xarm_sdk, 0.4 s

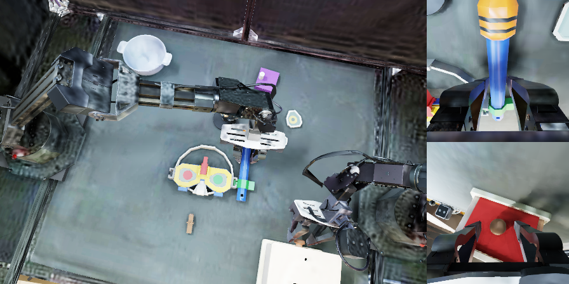R -106 -221 61, -72 26 -65, 1 -93 -37, 47. L 63 -67 21, -27 -2 -96, 7 -100 0, 21. Camera -101 -10 727, 26 5 -96, 21 -98 1
right.set_servo_cartesian([-105.6, -221.0, 61.3, -150.0, 41.4, 21.3])
right.set_gripper_position(666)
left.set_servo_cartesian([62.6, -66.6, 21.1, -179.9, 15.9, 4.0])
left.set_gripper_position(296)

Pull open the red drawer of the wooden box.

right.set_servo_cartesian([-110.8, -220.8, 58.8, -149.9, 41.1, 22.2])
right.set_gripper_position(682)
left.set_servo_cartesian([62.8, -66.5, 21.1, -179.9, 15.8, 4.0])
left.set_gripper_position(0)
